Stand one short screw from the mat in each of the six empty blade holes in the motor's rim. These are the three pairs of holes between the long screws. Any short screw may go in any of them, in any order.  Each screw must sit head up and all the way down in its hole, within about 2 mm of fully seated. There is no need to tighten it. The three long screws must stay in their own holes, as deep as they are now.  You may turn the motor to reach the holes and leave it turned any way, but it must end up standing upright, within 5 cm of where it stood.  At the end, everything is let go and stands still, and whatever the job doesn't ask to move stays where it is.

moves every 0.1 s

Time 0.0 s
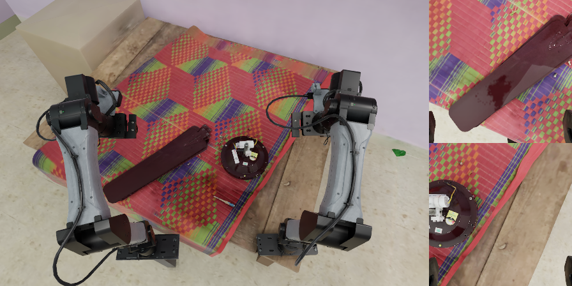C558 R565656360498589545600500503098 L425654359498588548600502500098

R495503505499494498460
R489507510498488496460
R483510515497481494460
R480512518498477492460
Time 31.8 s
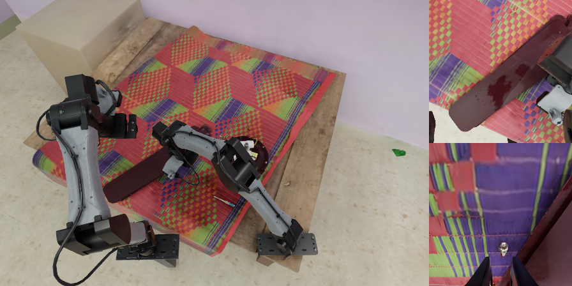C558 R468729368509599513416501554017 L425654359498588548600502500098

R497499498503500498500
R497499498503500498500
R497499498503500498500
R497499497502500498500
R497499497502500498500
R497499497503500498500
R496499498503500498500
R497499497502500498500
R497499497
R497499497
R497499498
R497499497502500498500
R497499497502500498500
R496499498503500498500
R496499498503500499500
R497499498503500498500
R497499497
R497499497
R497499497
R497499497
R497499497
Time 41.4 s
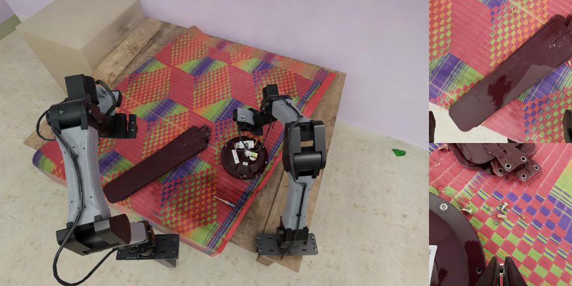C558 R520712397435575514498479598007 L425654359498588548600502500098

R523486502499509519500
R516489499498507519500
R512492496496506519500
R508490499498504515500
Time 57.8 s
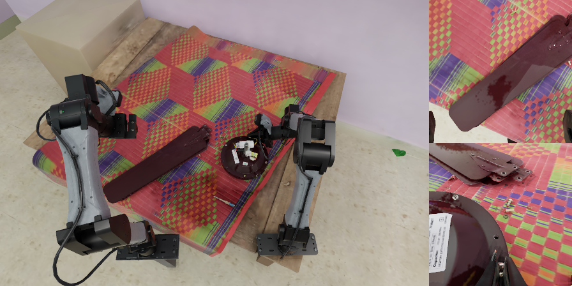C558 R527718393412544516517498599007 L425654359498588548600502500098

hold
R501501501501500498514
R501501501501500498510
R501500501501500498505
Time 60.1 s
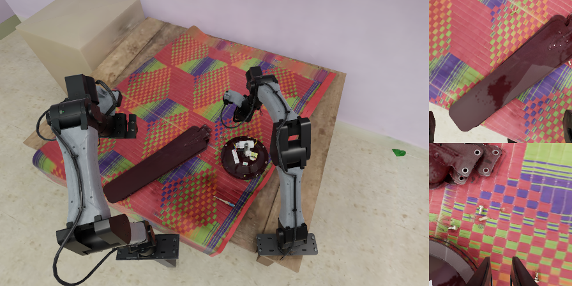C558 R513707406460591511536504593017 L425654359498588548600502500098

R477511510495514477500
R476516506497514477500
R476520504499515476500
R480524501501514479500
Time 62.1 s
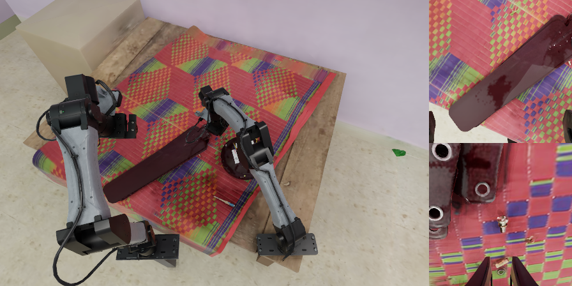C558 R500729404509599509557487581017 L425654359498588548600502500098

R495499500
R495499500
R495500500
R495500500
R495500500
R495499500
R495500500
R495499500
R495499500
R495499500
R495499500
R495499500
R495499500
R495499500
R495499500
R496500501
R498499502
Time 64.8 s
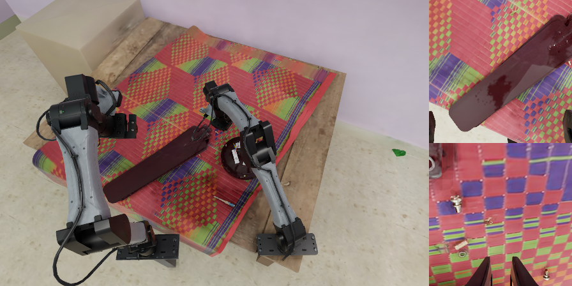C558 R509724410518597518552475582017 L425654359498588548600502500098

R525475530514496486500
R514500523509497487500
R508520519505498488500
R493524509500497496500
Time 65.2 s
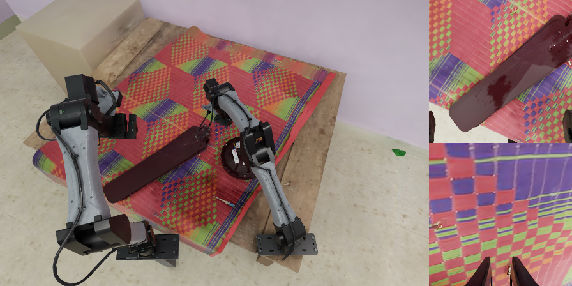C558 R513725417529592526547463580017 L425654359498588548600502500098

R477518500498494504500
R468504498499493509500
R465495495498492513500
R469495492496493514500
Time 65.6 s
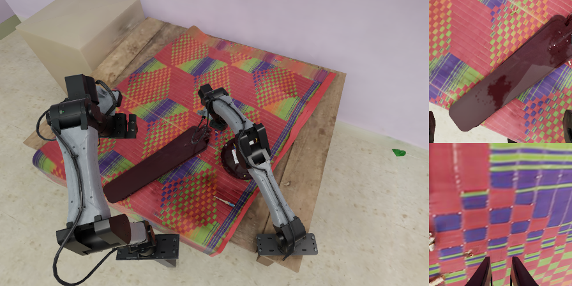C558 R506730415524594524544468584017 L425654359498588548600502500098

R473495492496494514500
R476493493497494513500
R478492493497494511500
R482491492497495510500
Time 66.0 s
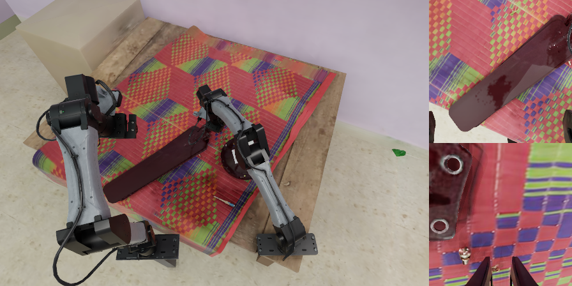C558 R500732413515597520544475586017 L425654359498588548600502500098

R484489493498495509500
R486488493498496508500
R486486494499496508500
R485484495500496509500
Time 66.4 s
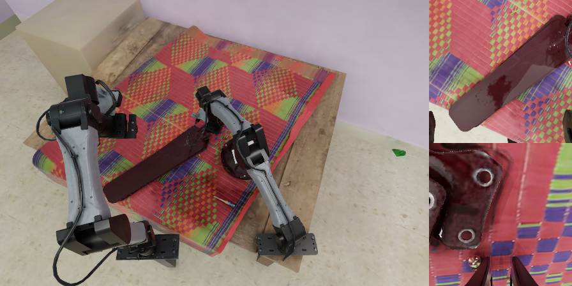C558 R497733411510598517544480588017 L425654359498588548600502500098

R487483495500496508500
R489483496500496507500
R490483496500496506500
R491483497501497505500
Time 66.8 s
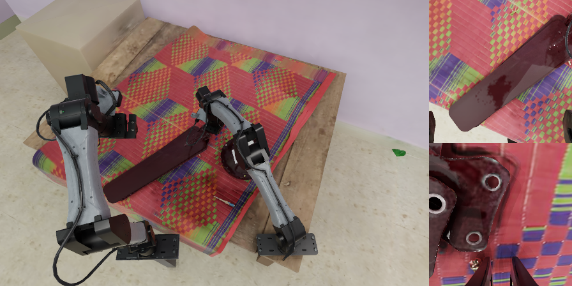C558 R496733410508598517544482588017 L425654359498588548600502500098

R492483497501497505500
R492483497501497505500
R492483498501497505500
R492483498501497505500
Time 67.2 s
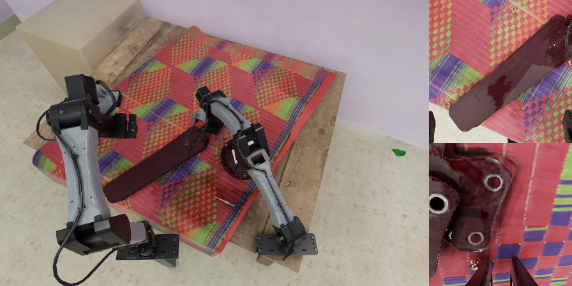C558 R496733410508598517544482588017 L425654359498588548600502500098

R492483498501497505500
R492483498501497505500
R492483498501497505500
R492483498501497505500
R494483499501498504500
R497485501502499502500
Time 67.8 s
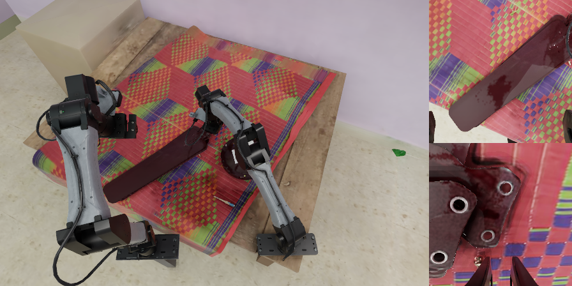C558 R494731409504599516543484589017 L425654359498588548600502500098

R500490502
R501494501
R501495501
R501495501
R501495501
R501495501
R501495502
R501495501
R501495502
R501495502
R501495502
R501495502
R501495502
R501495502
R501495502
R501495502
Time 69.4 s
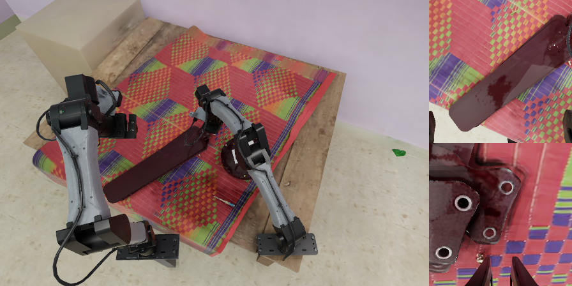C558 R494730409504599516542484589017 L425654359498588548600502500098

R501495503
R501495503
R500480505504500502500
R498465507507500504500
R499452503507497508500
R500446497505495511500
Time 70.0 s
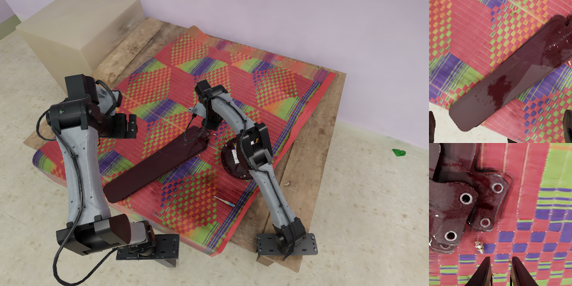C558 R493721409499598521541481589017 L425654359498588548600502500098

R502461491502491514500
R503482488499489516500
R507504487495488517500
R509514486494488517500
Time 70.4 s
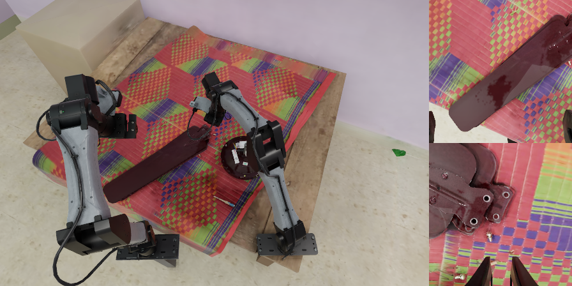C558 R492711406480595523534485593017 L425654359498588548600502500098

R505524491494489515500
R501527494494491513500
R498527498495493511500
R500527498495495508500
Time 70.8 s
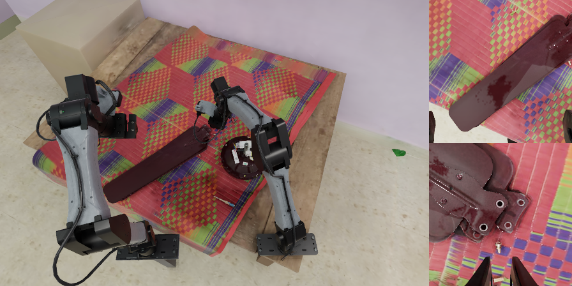C558 R491716405467593518528491596017 L425654359498588548600502500098

R503527499495497506500
R505529499495498504500
R506531499494499503500
R507532499494499502500
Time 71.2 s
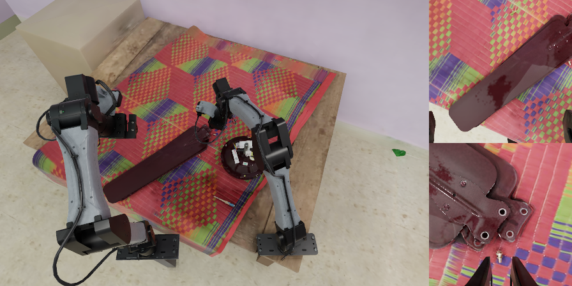C558 R489717406460590517524492597017 L425654359498588548600502500098

R507534499494500502500
R508538499493500502500
R508540498492500501500
R509537497492501501500
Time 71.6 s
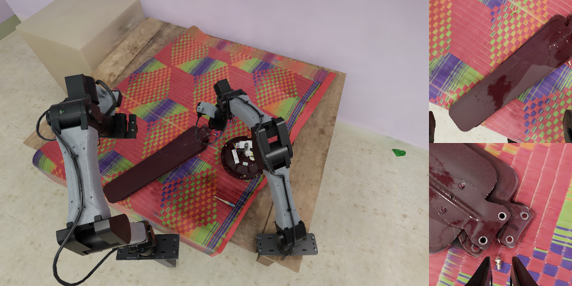C558 R489719406457589516523493597017 L425654359498588548600502500098

R509532497493501500500
R509528497494501500500
R509527498494501499500
R509528498494502499500
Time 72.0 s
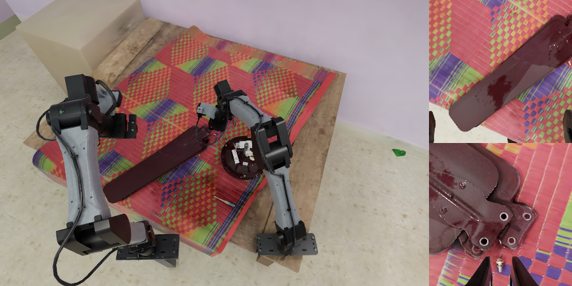C558 R489720406456589516522494597017 L425654359498588548600502500098

R510527498494502499500
R509528498494502499500
R509528498494502499500
R510528498494502499500
R509527498494502499500
R509528498494502499500
R510527498494502499500
R510528498494502499500
R509528498494502499500
R509528498494502499500
R510527498494502499500
R509527498494502499500
R509528498494502499500
R510527498494502499500
R510527498494502499500
R509528498494502499500
R509528498494502499500
R509528498494502499500
R510527498494502499500
R509527498494502499500
R509524497494502499500
R507519498495501499500
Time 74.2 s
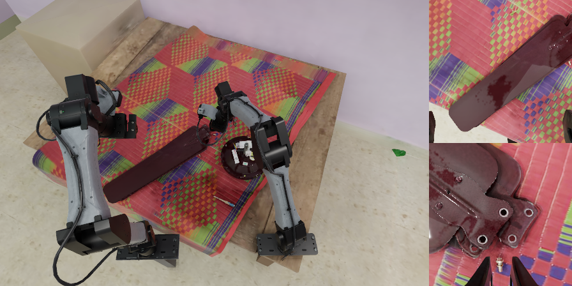C558 R489722406457589515523495597017 L425654359498588548600502500098

R506518498496501500500
R506518498496501500500
R506517498496501499500
R506517498496501499500
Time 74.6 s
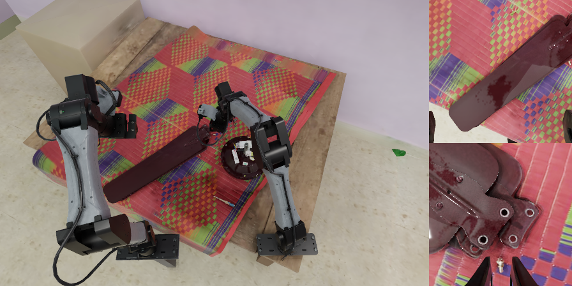C558 R489723406457589514523496597017 L425654359498588548600502500098

R506517499496501499500
R506517498496501499500
R506516499496501499500
R506516499496501499500
R506516499496501499500
R506516499496501499500
R506515499496501499500
R505512499497501500500
R503506500
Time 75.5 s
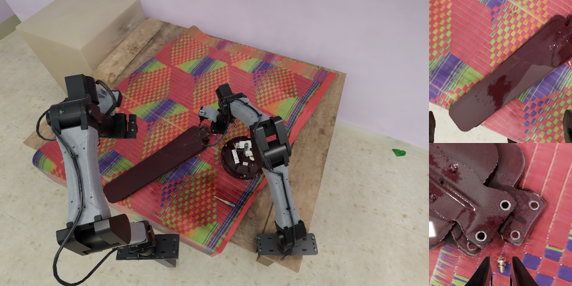C558 R491726406458590512524498597017 L425654359498588548600502500098

R501502500
R501502499
R501502499
R501505499
R502507499
R502509499
R502511498
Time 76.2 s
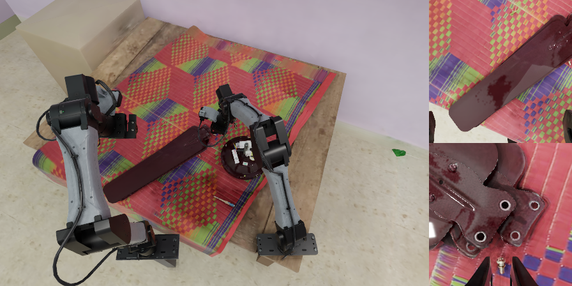C558 R491727406457590512524498597017 L425654359498588548600502500098

R502511499
R502512498
R502513498
R503514498
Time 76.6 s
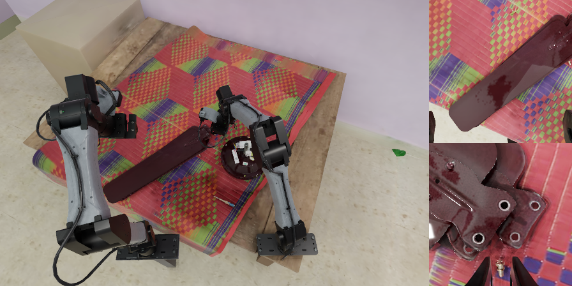C558 R491728406457589513524497597017 L425654359498588548600502500098

R502514497
R503514498
R502513498
R502513498
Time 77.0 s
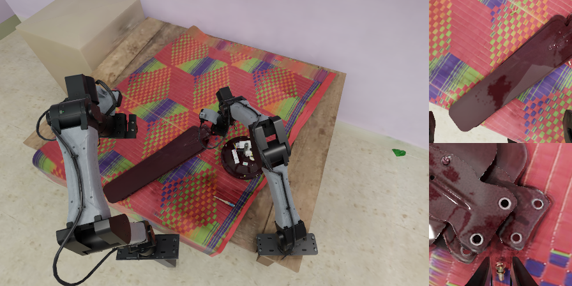C558 R491730406457589513524498597017 L425654359498588548600502500098

R502511498
R502509497
R502508498
R502507498
